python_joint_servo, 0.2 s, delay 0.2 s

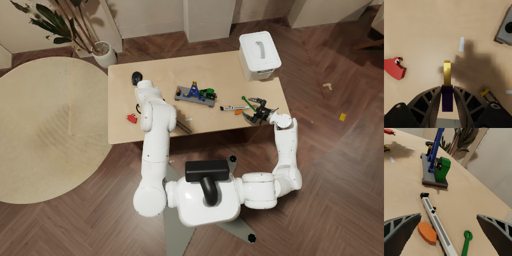R joints -80 -46 87 -70 10 -16 57, 503 -305 110, 62 67 -42, 79 -48 39, 85. L joints -32 -100 109 -80 168 36 -12, 503 254 143, 13 3 -99, 15 -99 -1, 16. Camera -32 48 1280, 33 -1 -94, -5 -100 0
right.servo_j([-1.399, -0.803, 1.519, -1.223, 0.182, -0.282, 0.998])
right.gripper.move(0.085)
left.servo_j([-0.552, -1.738, 1.901, -1.401, 2.936, 0.636, -0.215])
left.gripper.move(0.016)

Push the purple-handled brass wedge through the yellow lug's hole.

left.servo_j([-0.550, -1.757, 1.950, -1.412, 2.935, 0.640, -0.264])
left.gripper.move(0.000)
